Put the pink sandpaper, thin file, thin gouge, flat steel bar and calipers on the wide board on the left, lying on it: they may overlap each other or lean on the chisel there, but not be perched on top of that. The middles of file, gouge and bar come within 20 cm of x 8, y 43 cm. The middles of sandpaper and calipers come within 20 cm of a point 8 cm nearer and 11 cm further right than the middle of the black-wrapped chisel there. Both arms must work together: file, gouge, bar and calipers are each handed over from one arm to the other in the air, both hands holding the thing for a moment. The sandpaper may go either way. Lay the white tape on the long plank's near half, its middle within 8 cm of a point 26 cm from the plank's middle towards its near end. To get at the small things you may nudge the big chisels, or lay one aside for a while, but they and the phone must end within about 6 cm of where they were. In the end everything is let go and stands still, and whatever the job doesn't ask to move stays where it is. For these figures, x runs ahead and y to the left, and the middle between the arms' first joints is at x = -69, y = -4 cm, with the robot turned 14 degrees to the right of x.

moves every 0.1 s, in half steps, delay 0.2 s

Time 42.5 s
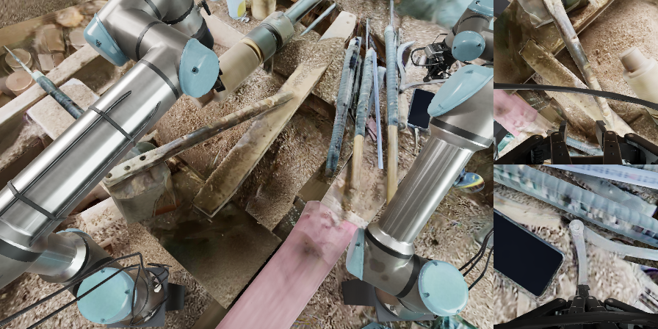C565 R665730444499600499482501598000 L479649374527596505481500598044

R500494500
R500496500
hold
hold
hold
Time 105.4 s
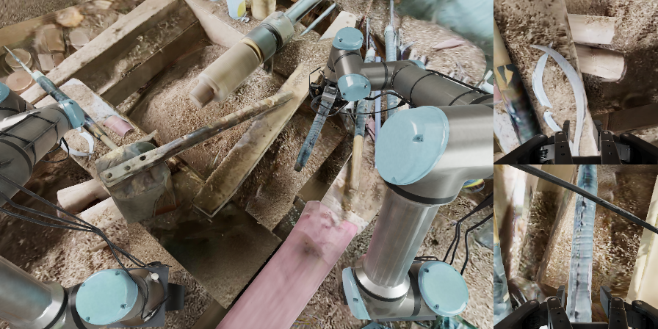C565 R564729411500600499407500536052 L323721380484597520422500438035

R500464500
R500474502
R500484502500500500467
R500490502500500500467
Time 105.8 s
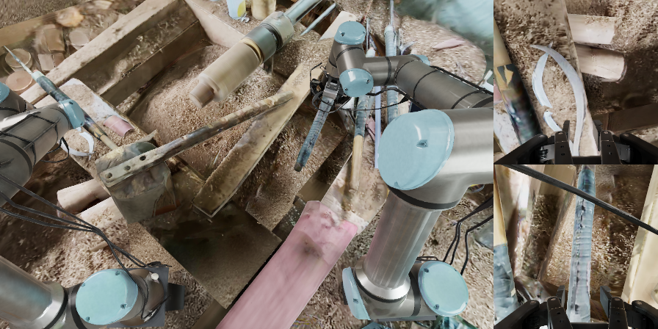C565 R564724411500600499407500536052 L323721380484597520422500438035

R500492500500500500467
R500494500
R500496500502500500481
R500496500502500500495
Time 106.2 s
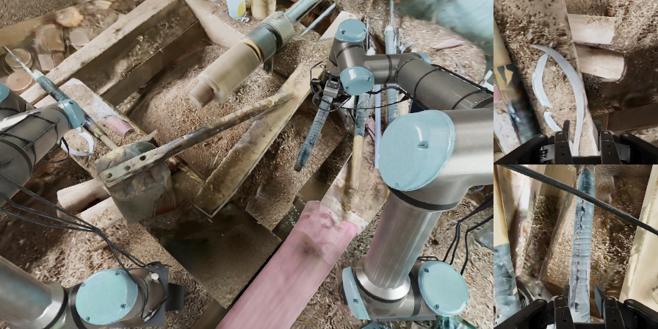C565 R564723411500600499407500536032 L323721380484597520422500438035

R500496502
hold
hold
hold
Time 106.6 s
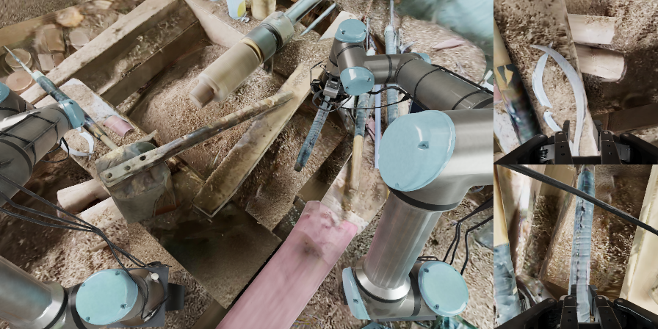C565 R564723411500600499407500536019 L323721380484597520422500438035

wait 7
R525500527500498502500
R584502586502492508500
R649504642503488512500
R668508653503488514500
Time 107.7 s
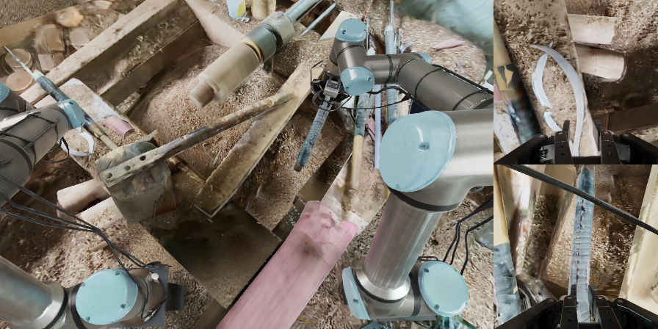C565 R564722411500600500407500536019 L323721380484597520422500438035

R640506623503490512500
R598506581502494508500
R556506545502496504500
R529504521
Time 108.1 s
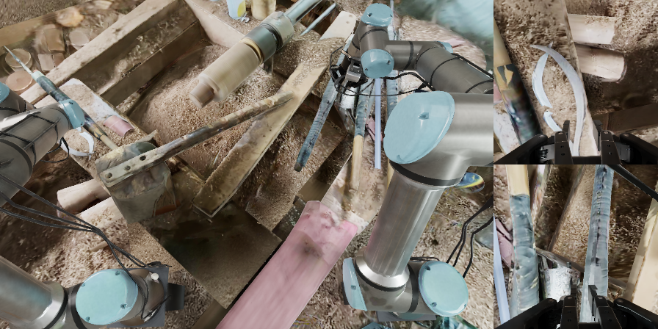C565 R579722426496600501405495531019 L323721380484597520422500438035

R513504511
R506504504
R502504502
R502504502
